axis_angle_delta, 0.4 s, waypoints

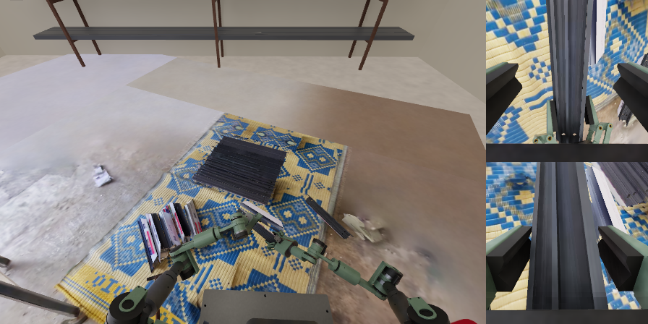R 520 -55 197, 60 47 -65, 72 -66 19, 55. L 546 38 272, 33 -29 -90, 68 -58 44, 75. Camera -43 76 1418, 70 3 -72, 4 -100 -1

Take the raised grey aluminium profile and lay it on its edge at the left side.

right position: 0.0 0.0 0.0; gripper: 1.6
left position: 3.1 -2.7 -7.9; rotation: 0.71 -0.48 0.51 4.6; gripper: 7.5
